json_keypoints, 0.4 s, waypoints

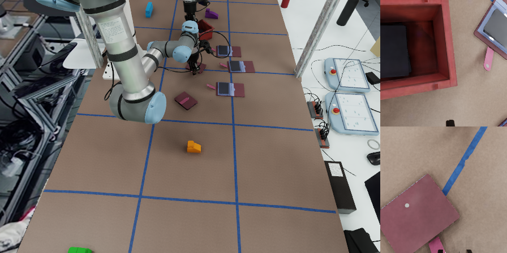R 376 -65 36, 6 14 -99, 49 -87 -10, 31. L 354 221 107, 11 -23 -97, 51 -82 25, 0. Camera 407 -1153 1001, -2 59 -81, 100 6 1
{"right": {"points": [368.7, -82.8, 154.9, 363.6, -43.4, 38.8, 388.6, -87.5, 33.9]}, "left": {"points": [340.9, 247.8, 223.4, 358.8, 212.5, 109.7, 348.5, 229.1, 104.7]}}

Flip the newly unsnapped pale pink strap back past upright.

{"right": {"points": [366.3, -90.4, 150.6, 362.9, -48.8, 35.2, 385.9, -94.4, 29.5]}, "left": {"points": [344.5, 255.4, 225.6, 362.6, 220.5, 111.8, 351.9, 237.6, 106.7]}}
